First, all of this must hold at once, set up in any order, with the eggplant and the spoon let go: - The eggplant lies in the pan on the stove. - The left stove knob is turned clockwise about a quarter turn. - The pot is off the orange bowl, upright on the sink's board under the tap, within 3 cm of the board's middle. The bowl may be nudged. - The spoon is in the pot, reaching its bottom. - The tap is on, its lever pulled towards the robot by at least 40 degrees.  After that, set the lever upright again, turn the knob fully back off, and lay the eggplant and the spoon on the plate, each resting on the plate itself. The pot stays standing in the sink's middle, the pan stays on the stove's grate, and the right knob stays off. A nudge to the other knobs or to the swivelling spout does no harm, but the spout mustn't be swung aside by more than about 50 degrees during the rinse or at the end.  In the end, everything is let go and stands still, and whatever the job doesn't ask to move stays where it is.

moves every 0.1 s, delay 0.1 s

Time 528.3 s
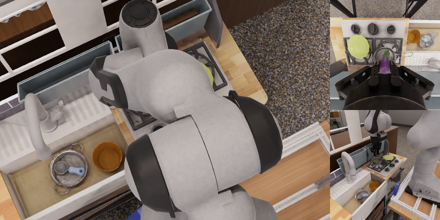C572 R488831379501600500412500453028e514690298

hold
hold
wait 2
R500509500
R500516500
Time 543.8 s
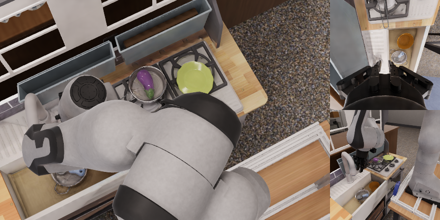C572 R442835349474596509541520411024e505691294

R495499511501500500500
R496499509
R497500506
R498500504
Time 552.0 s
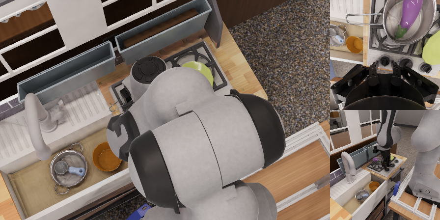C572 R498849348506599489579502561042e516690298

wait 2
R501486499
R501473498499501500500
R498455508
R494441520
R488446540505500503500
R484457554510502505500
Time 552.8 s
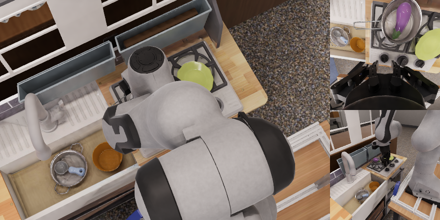C572 R497839351507599488580502559042e518689289

R482474560512503507500
R482488561511504507500
R482497560511504507500
R483503558510504507500
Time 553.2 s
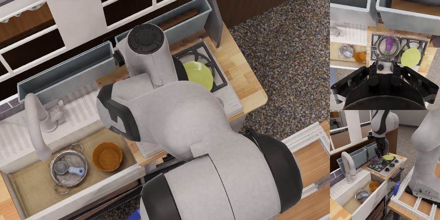C572 R492829367500600502582499557042e519689285

R488506542506503505500
R493507527503501503500
R496507515
R497505510
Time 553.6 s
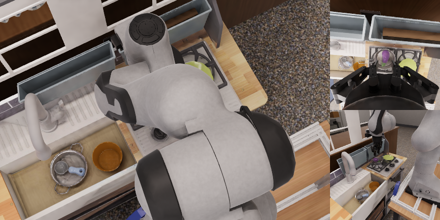C572 R489829377496600509584499554042e518689292

R498503508
R498502508
R499501507
R499502505
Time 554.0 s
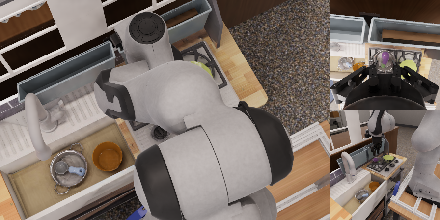C572 R488830379495599509584499554042e517689294

R500502503
hold
hold
hold
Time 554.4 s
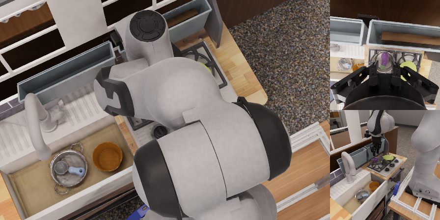C572 R488831380495599509584499555042e517690296

hold
R500498499
R500498499
R500498499
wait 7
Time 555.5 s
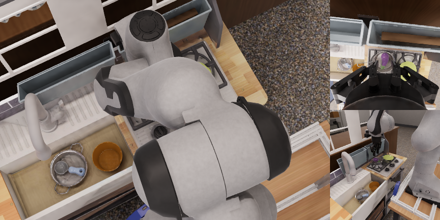C572 R488830380495599509584499555042e517690296

R500500498
R501501498
R501501497
R501501497
R502512495498505500500
R502521494497508499500
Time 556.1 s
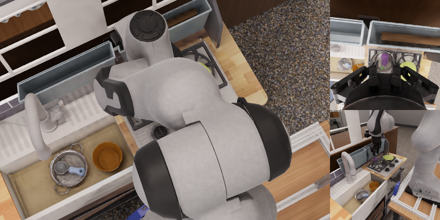C572 R488830380495599509584499555042e517690296

R502525495497509499500
R500528498497508499500
R500528501498506499500
R500526503499505499500
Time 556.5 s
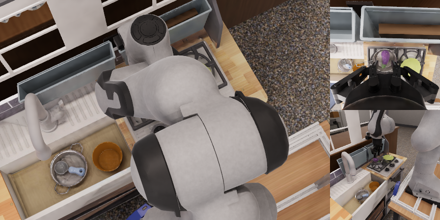C572 R489835377496600506588501548042e516690299

R499523504500504499500
R499517505
R498515506
R498514506
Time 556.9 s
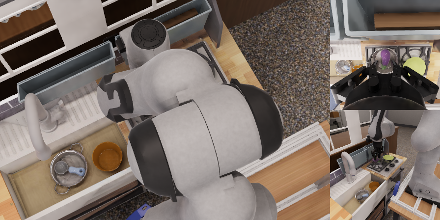C572 R489840376496600505589501545042e515691304

R498515506
R498516506
R498515506
R499512507
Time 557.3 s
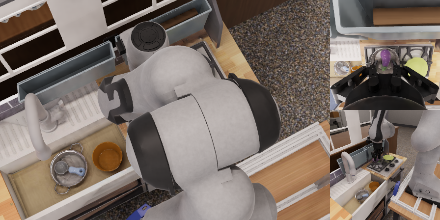C572 R489842376496600506589501545042e514692306

R499510507
R499507508
R498506508
R498506508
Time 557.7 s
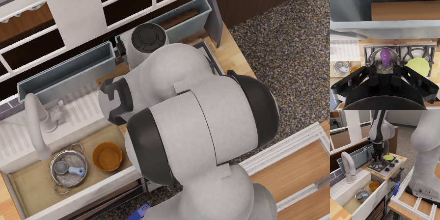C572 R489843376496600505589501545042e514692308

R498506507
R498506506
R499505504
R500503503
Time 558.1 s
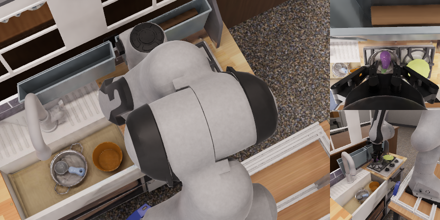C572 R489844377497600506589500545042e513693309

hold
hold
R501498500
R501498499
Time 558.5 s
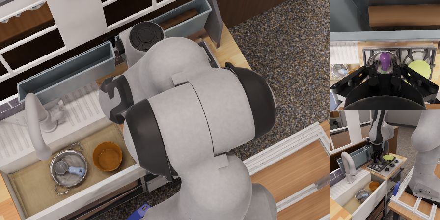C572 R489845378497600506590500544042e513694311

R501498499
R500498499
R500498498
R500498498
R500498498
R500498498
R500498498
R500498498
R500499498
R500499498
R500500498
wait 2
